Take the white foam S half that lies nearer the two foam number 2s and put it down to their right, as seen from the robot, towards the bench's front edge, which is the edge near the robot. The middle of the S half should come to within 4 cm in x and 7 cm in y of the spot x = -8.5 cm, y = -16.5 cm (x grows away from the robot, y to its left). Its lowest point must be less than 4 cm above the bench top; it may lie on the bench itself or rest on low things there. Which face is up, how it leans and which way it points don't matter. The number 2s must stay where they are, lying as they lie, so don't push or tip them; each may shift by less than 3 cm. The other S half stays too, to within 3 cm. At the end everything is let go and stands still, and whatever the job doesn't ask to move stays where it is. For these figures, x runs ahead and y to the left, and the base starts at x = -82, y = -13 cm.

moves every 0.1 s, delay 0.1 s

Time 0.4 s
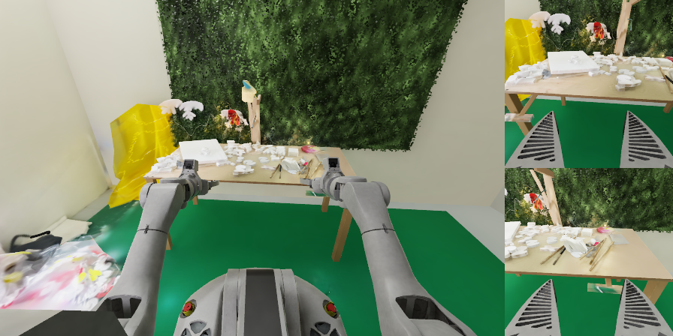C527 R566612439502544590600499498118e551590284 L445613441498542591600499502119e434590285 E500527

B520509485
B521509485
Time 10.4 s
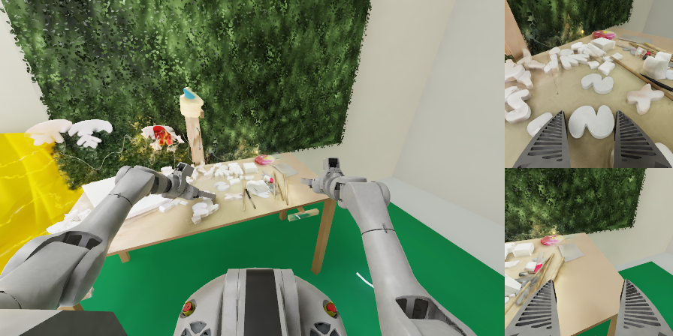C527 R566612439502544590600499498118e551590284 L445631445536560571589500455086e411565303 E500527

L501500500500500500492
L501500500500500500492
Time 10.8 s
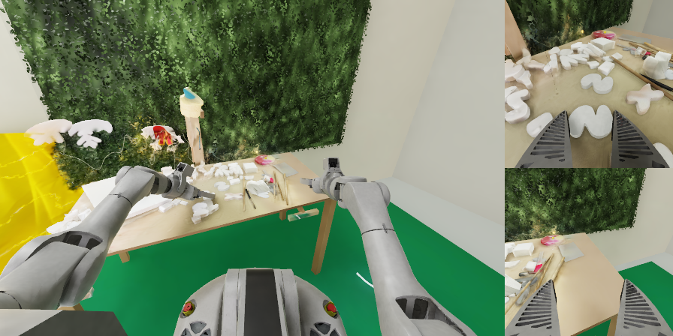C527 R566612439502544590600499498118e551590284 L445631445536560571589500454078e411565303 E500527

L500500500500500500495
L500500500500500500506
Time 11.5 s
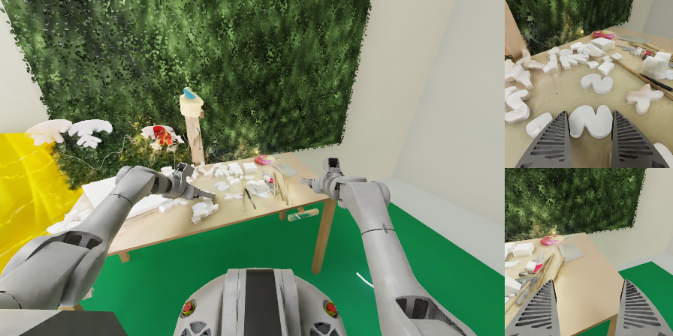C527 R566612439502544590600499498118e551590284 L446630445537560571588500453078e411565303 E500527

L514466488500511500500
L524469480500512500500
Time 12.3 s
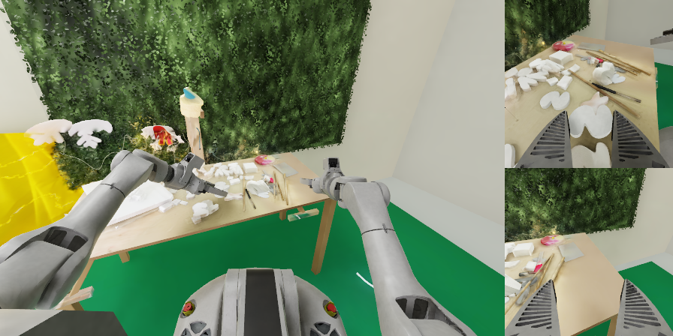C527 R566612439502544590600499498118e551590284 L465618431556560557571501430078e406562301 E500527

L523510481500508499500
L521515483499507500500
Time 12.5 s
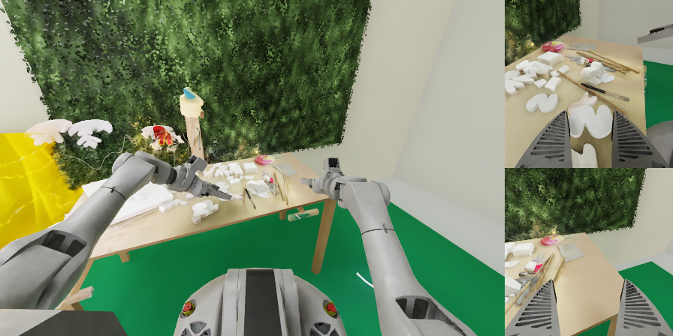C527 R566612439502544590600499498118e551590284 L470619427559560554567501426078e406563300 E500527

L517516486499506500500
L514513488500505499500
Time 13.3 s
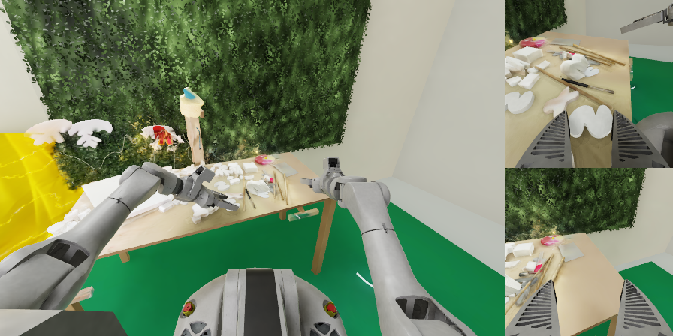C527 R566612439502544590600499498118e551590284 L477627422564560549561500421078e407566299 E500527

L501507499
L500507499
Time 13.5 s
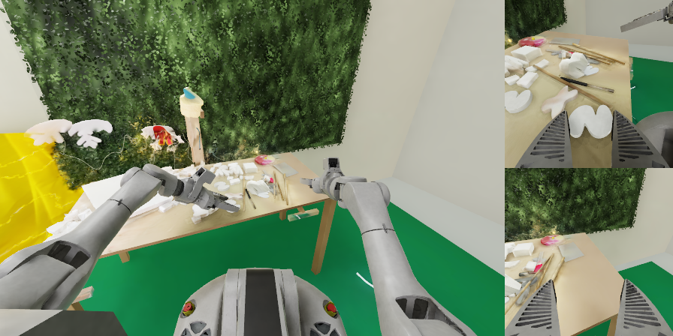C527 R566612439502544590600499498118e551590284 L477628421564560549561500421078e408566299 E500527

L499507499
L499507499
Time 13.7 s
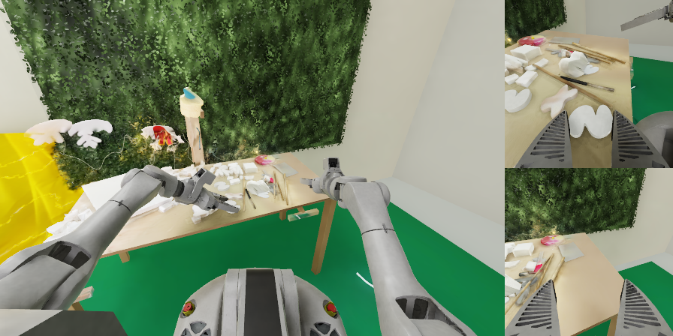C527 R566612439502544590600499498118e551590284 L477629421564560549561500421078e408566299 E500527

L500505499
L500502499
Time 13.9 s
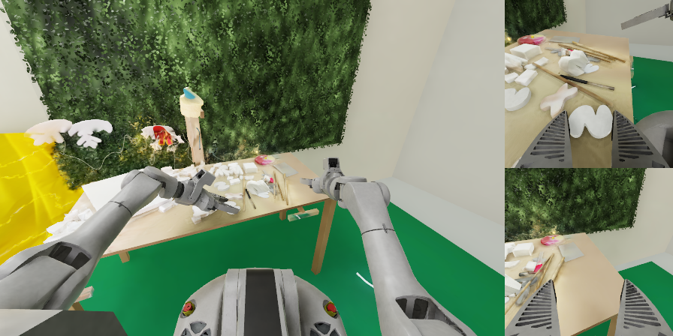C527 R566612439502544590600499498118e551590284 L477630421564560549561500421078e408566299 E500527

hold
hold
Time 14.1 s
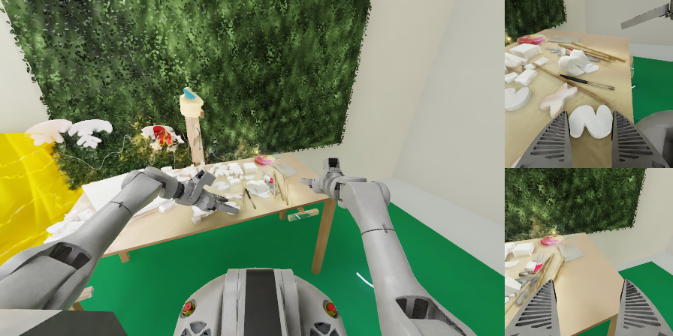C527 R566612439502544590600499498118e551590284 L477630421564560549561500421078e408566299 E500527

hold
hold
hold
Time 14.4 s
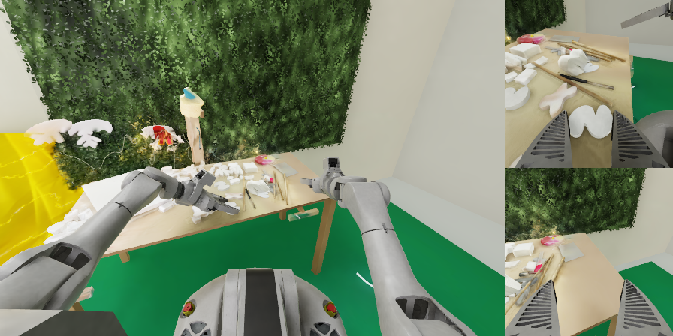C527 R566612439502544590600499498118e551590284 L477631421564560549561500421078e408567299 E500527

hold
L500500500500500500515
L500500500500500500515
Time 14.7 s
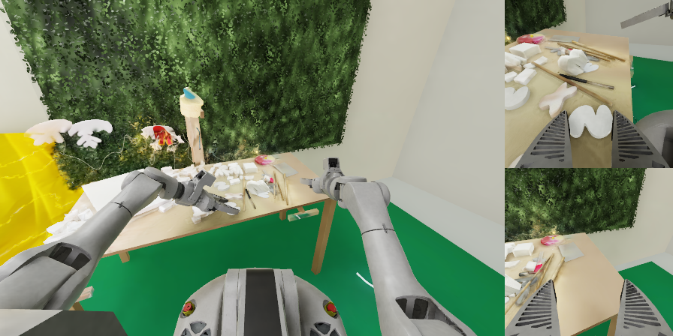C527 R566612439502544590600499498118e551590284 L477631421564560549561500421080e408567299 E500527

L500500500500500500510
hold
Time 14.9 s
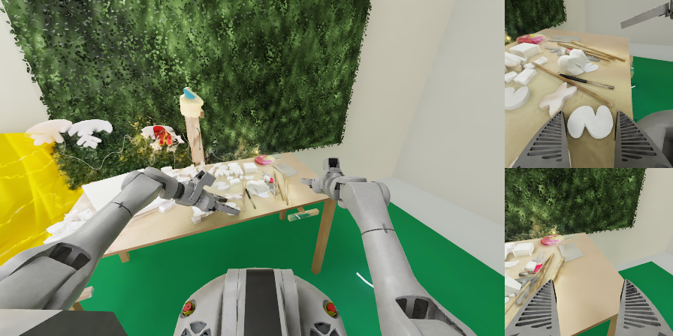C527 R566612439502544590600499498118e551590284 L477631421564560549561500421090e408567299 E500527

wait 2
L499486500502500498500
L498471499503500496500
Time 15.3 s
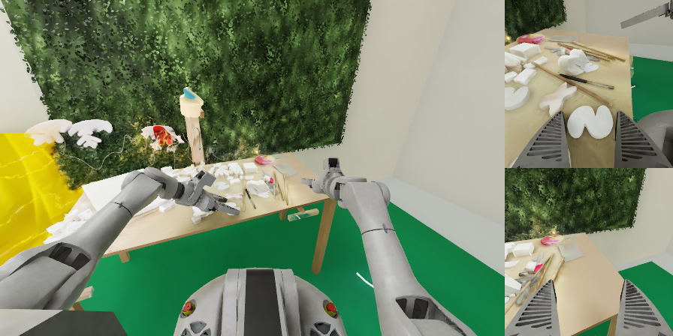C527 R566612439502544590600499498118e551590284 L477630421564559549561500421091e407567298 E500527

L490458491504501493512
L482453483505501492512
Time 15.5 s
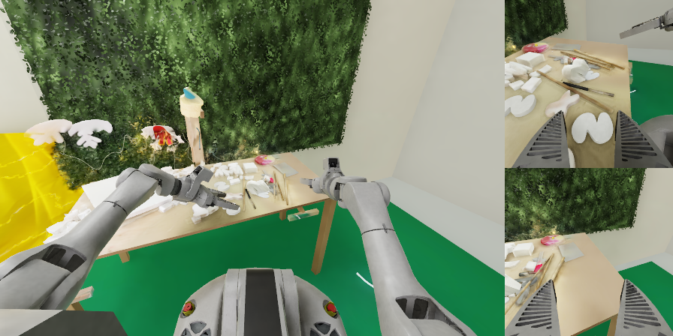C527 R566612439502544590600499498118e551590284 L476625422565557551561501421091e406567297 E500527

L486474487503500496508
L497497492
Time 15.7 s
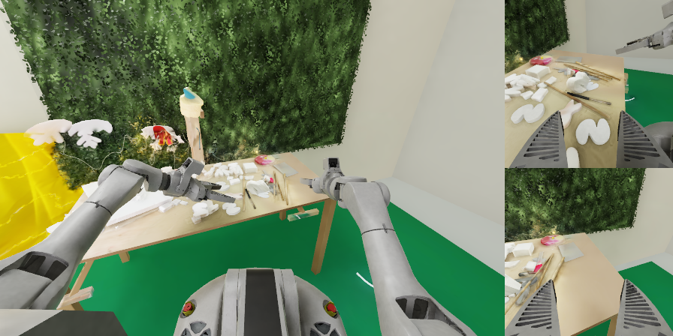C527 R566612439502544590600499498118e551590284 L473614420568550553561501421100e402567293 E500527

L502503496
L501501497
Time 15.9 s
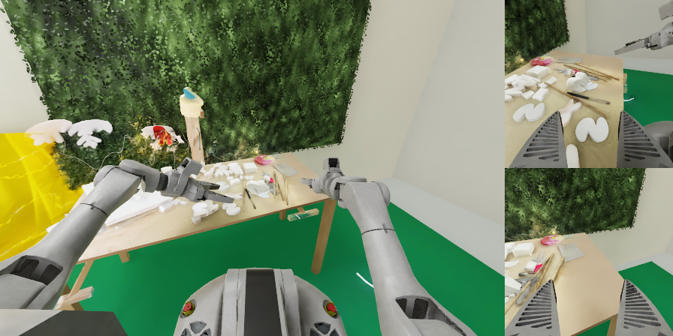C527 R566612439502544590600499498118e551590284 L472613418569550553561501421102e401567291 E500527

L501501498
hold
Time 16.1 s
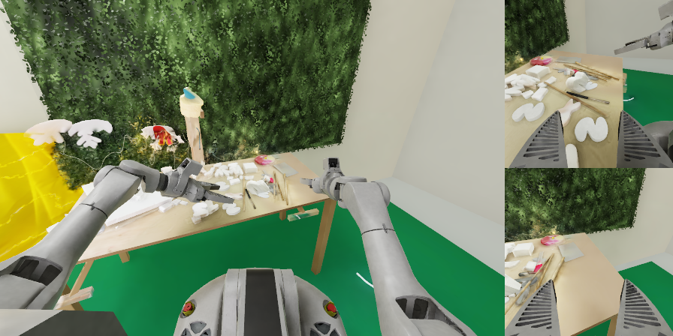C527 R566612439502544590600499498118e551590284 L472613418569550553561501420102e401568291 E500527

hold
hold
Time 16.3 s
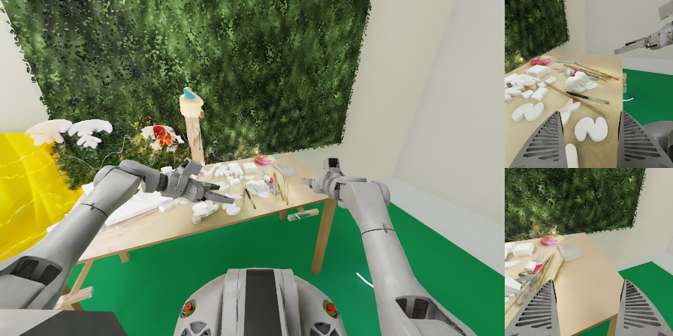C527 R566612439502544590600499498118e551590284 L472613418569550553561501421102e401568291 E500527

hold
hold
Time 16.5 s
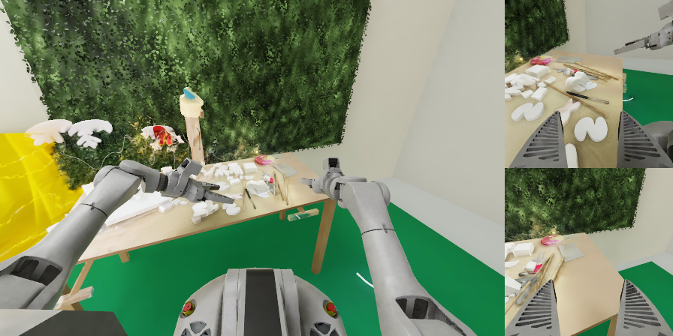C527 R566612439502544590600499498118e551590284 L472613418569550553561500420102e401568291 E500527

hold
hold
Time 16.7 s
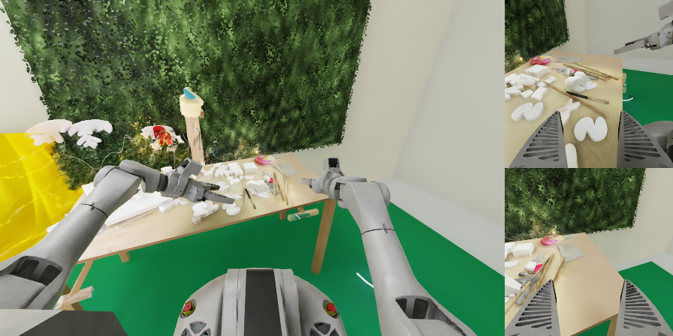C527 R566612439502544590600499498118e551590284 L472613418569550553561500420102e401568291 E500527

hold
hold
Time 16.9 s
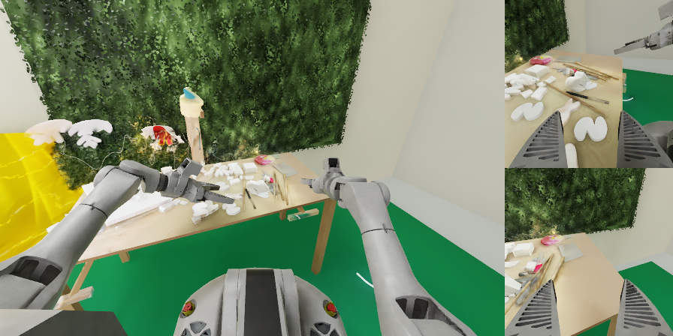C527 R566612439502544590600499498118e551590284 L472613418569550553561500420102e401568291 E500527

hold
hold
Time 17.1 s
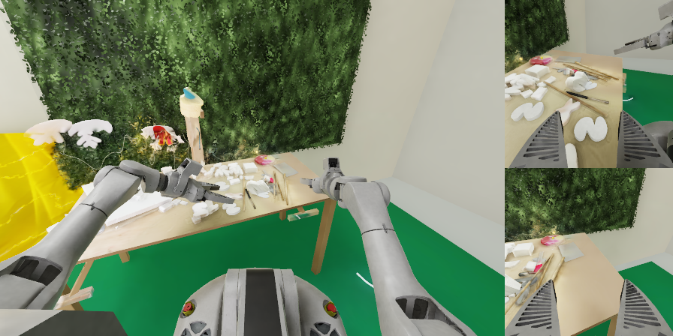C527 R566612439502544590600499498118e551590284 L472613418569550553561500420102e401568291 E500527

hold
hold
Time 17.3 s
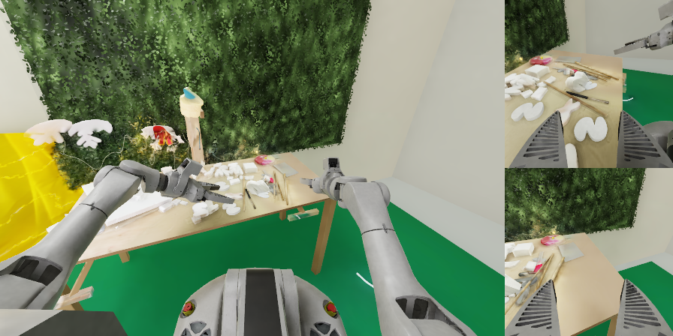C527 R566612439502544590600499498118e551590284 L472613418569550553561500420102e401568291 E500527

done
